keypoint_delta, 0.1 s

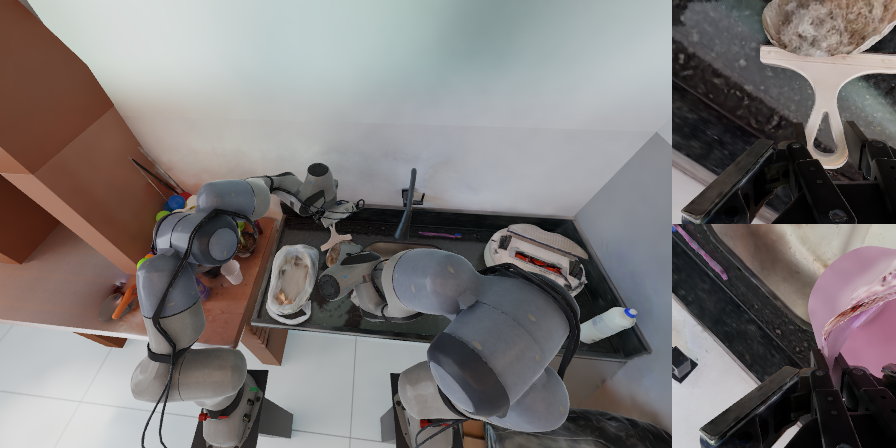R 87 889 541, 37 68 63, -72 64 -26, 9. L -48 929 761, 8 98 15, -86 15 -50, 35. Camera 1058, -2 78 63, 100 3 0

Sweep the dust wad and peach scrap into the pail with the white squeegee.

R532512509504513483516500491 L510499495527495524469506486
